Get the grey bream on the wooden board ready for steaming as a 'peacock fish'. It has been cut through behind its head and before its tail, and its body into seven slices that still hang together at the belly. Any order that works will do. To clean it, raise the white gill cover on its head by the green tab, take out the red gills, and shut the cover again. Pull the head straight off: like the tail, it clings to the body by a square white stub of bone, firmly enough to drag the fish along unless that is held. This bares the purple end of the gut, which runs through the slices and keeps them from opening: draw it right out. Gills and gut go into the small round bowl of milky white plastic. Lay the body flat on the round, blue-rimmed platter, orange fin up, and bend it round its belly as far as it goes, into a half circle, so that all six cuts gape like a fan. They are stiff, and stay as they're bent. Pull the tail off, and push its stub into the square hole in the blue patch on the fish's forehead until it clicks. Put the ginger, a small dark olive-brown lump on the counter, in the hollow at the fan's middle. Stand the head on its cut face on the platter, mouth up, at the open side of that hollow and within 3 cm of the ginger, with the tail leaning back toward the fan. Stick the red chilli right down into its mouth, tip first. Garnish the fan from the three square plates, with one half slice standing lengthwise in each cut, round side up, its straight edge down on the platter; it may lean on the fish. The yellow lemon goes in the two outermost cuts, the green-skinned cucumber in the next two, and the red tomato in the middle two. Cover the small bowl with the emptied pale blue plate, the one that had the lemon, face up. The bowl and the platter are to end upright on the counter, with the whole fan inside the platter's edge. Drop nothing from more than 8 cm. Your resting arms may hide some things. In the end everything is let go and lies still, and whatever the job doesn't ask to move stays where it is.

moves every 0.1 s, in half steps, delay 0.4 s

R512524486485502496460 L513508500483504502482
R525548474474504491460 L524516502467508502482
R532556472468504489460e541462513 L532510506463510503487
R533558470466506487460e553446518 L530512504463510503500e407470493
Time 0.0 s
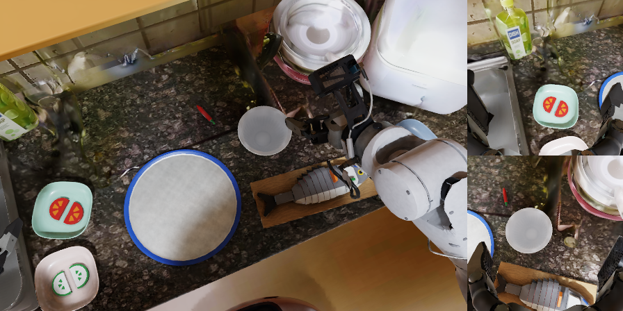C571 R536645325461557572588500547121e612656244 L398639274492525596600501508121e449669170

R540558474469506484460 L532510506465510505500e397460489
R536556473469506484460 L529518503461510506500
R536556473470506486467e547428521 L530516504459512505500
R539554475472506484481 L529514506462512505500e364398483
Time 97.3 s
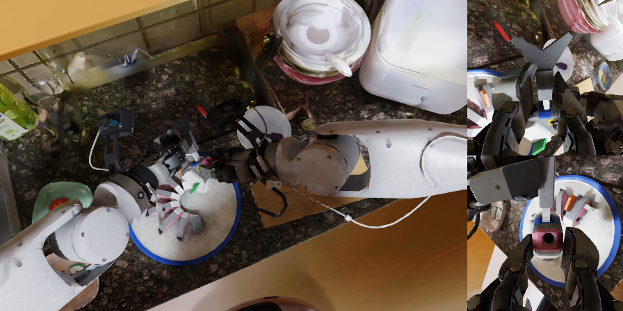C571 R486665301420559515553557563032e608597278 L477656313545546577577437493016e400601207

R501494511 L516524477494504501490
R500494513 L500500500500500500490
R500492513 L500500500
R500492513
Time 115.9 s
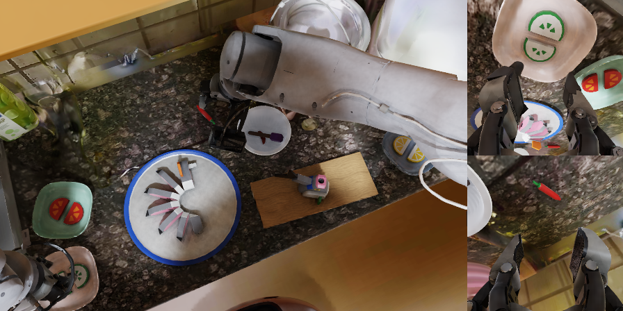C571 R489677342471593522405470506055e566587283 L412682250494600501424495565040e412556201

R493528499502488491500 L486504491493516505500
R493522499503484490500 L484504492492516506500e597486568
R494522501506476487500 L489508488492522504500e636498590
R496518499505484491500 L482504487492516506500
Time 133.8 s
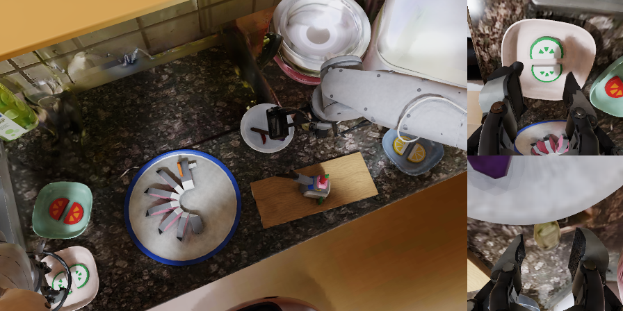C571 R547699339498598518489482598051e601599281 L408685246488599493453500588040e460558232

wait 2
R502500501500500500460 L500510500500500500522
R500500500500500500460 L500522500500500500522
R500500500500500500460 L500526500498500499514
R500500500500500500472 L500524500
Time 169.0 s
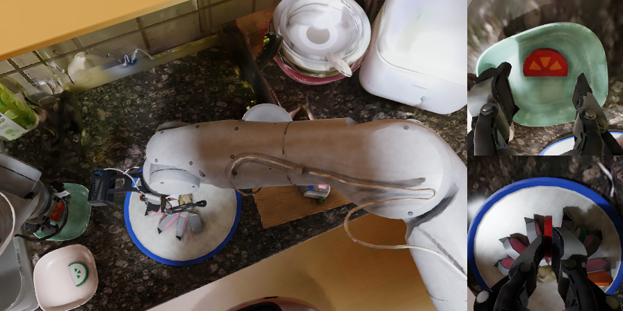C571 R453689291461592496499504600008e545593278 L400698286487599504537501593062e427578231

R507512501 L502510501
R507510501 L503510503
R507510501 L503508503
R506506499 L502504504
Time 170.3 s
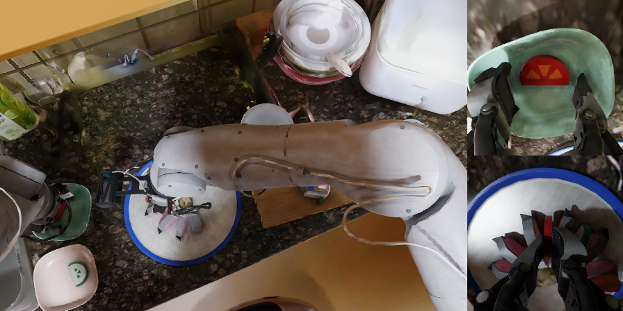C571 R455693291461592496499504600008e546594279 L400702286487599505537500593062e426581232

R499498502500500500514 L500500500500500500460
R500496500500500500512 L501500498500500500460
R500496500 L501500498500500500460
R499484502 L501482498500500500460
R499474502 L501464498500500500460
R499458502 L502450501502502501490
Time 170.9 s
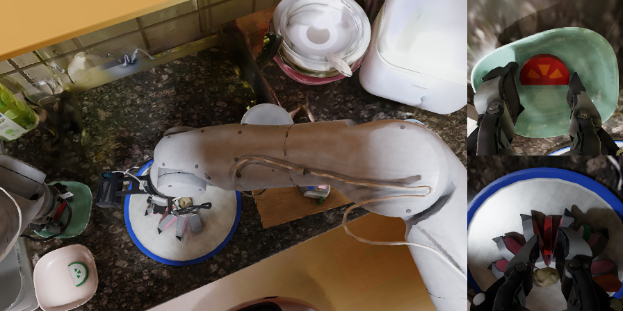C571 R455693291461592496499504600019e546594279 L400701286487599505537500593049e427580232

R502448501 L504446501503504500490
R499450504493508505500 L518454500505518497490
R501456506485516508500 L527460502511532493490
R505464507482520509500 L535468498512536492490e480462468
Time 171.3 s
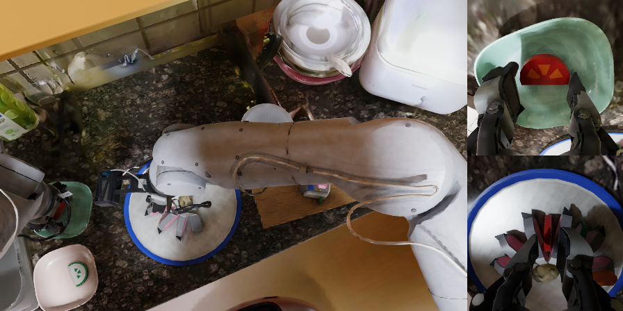C571 R455690291461592496499504600021e547593279 L401698286487599505538500593049e427577231

R504464508481520510500e541508516 L535470498511534493490e479468466
R505464507481520510500e540510515 L543470502512534492490
R503466505481520510500 L544470503513536490490
R505466504480518509500 L541470501514536493490
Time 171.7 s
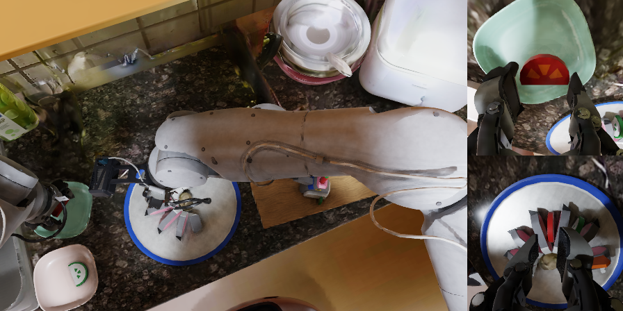C571 R456681291458590493506510599021e551589280 L406690286492599512553494585049e427569227

R505464504478518508500 L538470501514536496490
R505464507479518506500 L538470501517534498490
R506464505479516506500 L538470501518532500490
R506464505478516508500 L541470498518534500490
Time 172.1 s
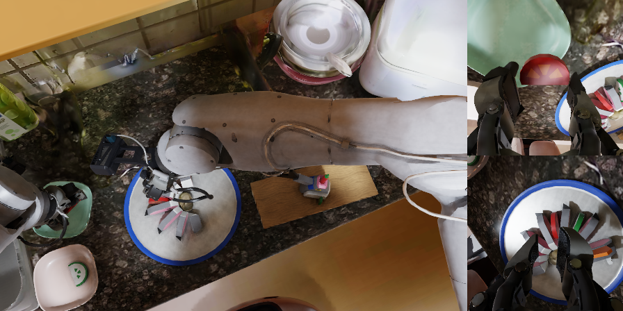C571 R456674293450586488518524595021e558590283 L415685287503598521572483567049e424563222

R505464507478518508500e533516507 L541468501518534500490e486480470
R505464507478518508500e530518507 L540470499518534500490e483484470
R503464503477518509500 L546468504521534497490
R505466504476516506500 L544470503520534498490
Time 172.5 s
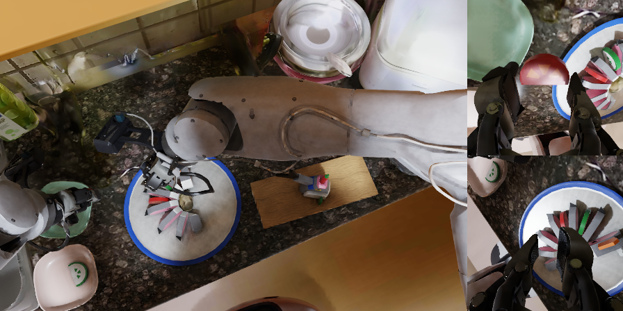C571 R457667294444581482528539588021e564591284 L425679287511594531587475543049e424558218

R505464504476514506500 L543470502518534500490
R505464509478516505500 L537472502522532502490
R507464511478516505500 L533474501526528503490
R502472507478514505500 L531476500526528503490
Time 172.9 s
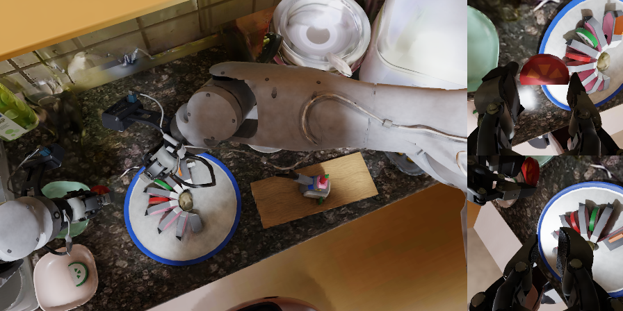C571 R458660295438575477536553576021e570593285 L434674287521589540594470516049e422555213

R501478506481512505500 L533476498525530505490
R498494499490506502500 L530476502525528505490e486498483
R495502493 L530478502523526504490e483502483
R492510488 L524482502525522505490
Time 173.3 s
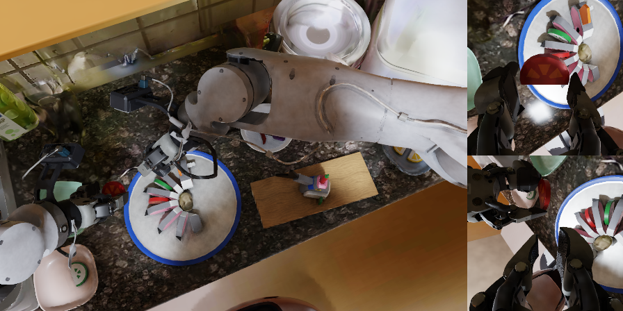C571 R459653295433569473542566562021e573594285 L442668288531582548595471489049e422553211

R489514485e494520501 L520484501526522506490
R490516484e494520501 L516488500528524507490
R488512483 L512488502529524509490
R490510487 L513492497528524507490
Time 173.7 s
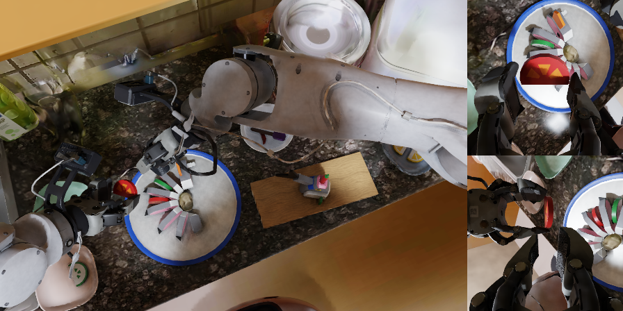C571 R458652295430566472543570557021e574595285 L449664288538575554591479465049e420553208

R492510488 L513494497525522508490
R495508491 L506498499516512506490e482512493
R495508491 L501500498506504502490e485508493
R492508491
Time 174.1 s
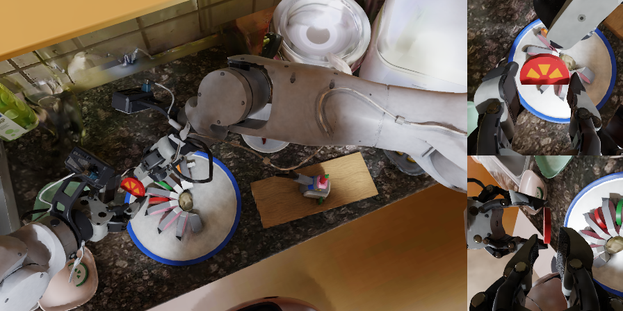C571 R457655293430566471543570556021e574598286 L452662288544566561585491448049e418553207

R494508492
R495508491
R494510492
R496508492
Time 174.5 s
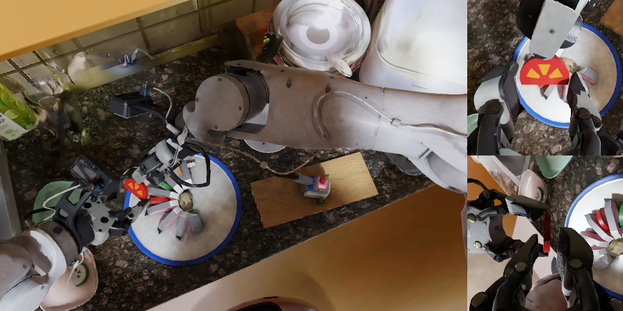C571 R456656292430566471543570556021e573599286 L454661288548561563579501439049e416555207

R498504496
hold
hold
hold
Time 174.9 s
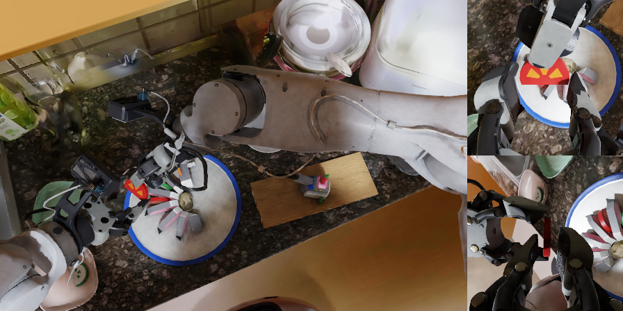C571 R455658291430566471543570556021e572599286 L454661288548561563579501439049e416555207

R500500497500500500479
R498500499500500500479
R498500499500500500489
R500500500498500499493
R500500500498500499493
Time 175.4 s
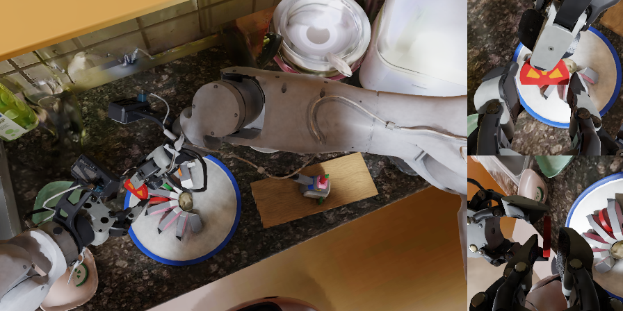C571 R455658291430566471543570557021e572599286 L454661288548560563579501439049e416556207

R500500500500500500493
hold
hold
hold
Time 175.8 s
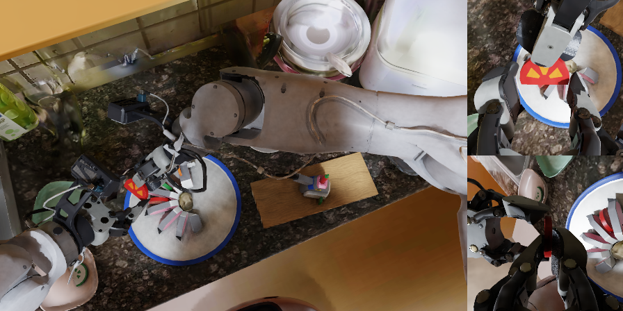C571 R455658290430566471543570556008e572599286 L454661288548561563579501439049e416556207

hold
L500498500500500500515
L500498500500500500515
R503496503 L495494496498500499513
R506490508 L494494492
R511486512 L483486480
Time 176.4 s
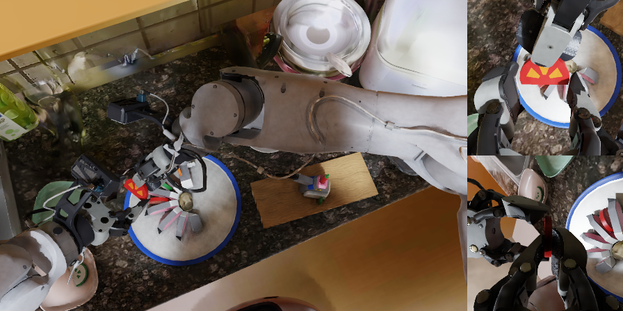C571 R455658290430566471543570556008e572599286 L454661288548561563579501439049e416555206

R513480516 L479480469
R508490509513488500493 L473486470499500502500
R503500503524478499493 L475496471498502506500
R499514492528474497493 L472514471494502510500
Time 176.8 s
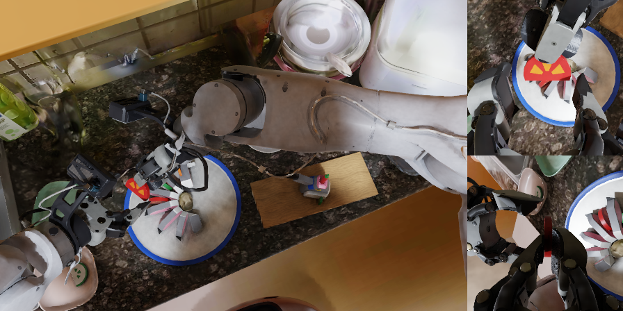C571 R456658291431566471543570556008e572599286 L453659287549560563579500439062e415554205

R497518487530474499493 L470526470491504511500
R496520486528474497493 L466538466488506514500e494504495
R496518483527474499493 L460542464489506517500e494504498
R497520485525472498493e481500497 L460542464487506515500
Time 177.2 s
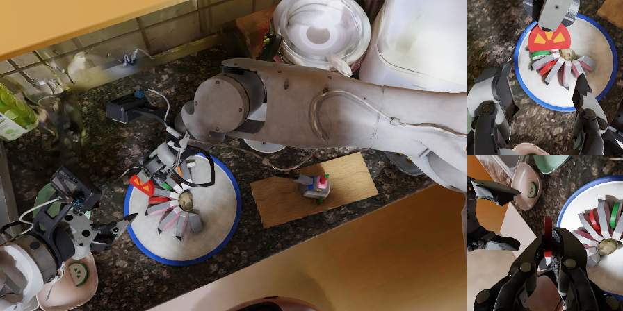C571 R457657292434569472537563568008e572597286 L448657281548562562578502438062e415552199

R497522485525470498493e480502499 L458546463487506515500
R496522483523470498493 L460546464487508515500
R497522485524470496493 L458546463487508515500
R497522487524472496493 L458546463487508515500
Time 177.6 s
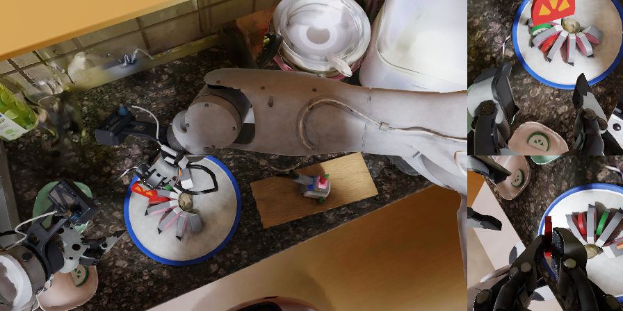C571 R457662290440576475523547585008e568595285 L442664275544571555575505434062e414551199

R495520488524472496493 L460546461486506514500
R495520488524470496493 L461546460486506514500e491514508
R495520488524470496493 L461546460486508514500e489516507
R495520488524470496493 L463542464486508514500
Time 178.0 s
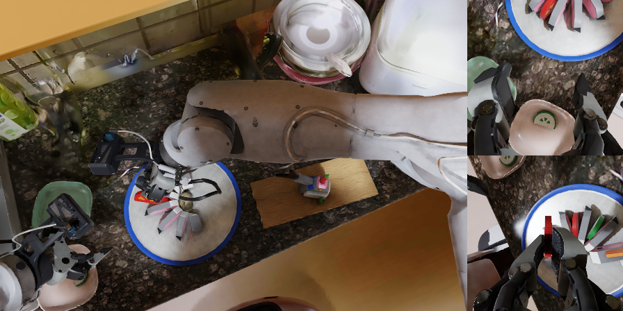C571 R457667287447581476504531595008e564594284 L434672268539579547570508429062e415552201

R496522486522468495493e478506495 L464542465483510517500
R496520486519468495493e475508495 L467538467483512517500
R496522483517468496493 L470534470484510516500
R496514492513482497493 L481520482491504508500
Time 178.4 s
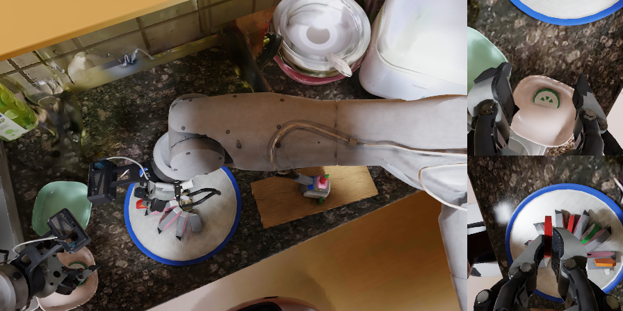C571 R456672284453586479484515598008e559593283 L426680261532587538566508425062e414554203

R498514493511482496493 L487516484492504506500
R498516490517472496493 L484520482491506508500
R496518492513478497493 L484520482487508510500
R495518496507488498493 L486518483485510511500
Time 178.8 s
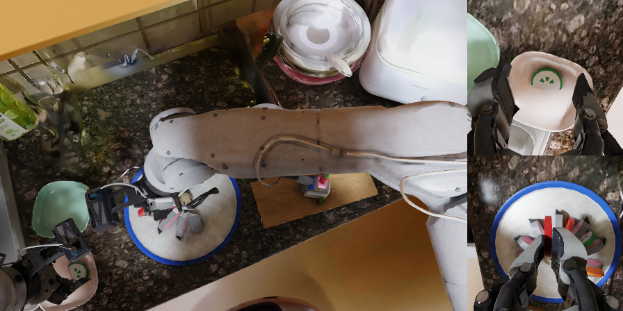C571 R456676282460590482463503593008e555593282 L421687255525593527560507420062e416556208

R499512502 L491510492491506508500
R498512499 L494510492492506506500
R499512502 L492510491491506508500
R500514500 L495510491491506508500
